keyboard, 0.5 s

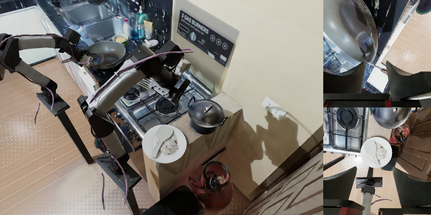R 27 604 564, 37 86 35, 71 -2 -70, 87. L -499 812 1088, 32 86 41, -53 52 -67, 50. Camera 926, 0 77 64, 100 0 0

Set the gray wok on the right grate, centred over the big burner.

L> d2 f4 w2 x1
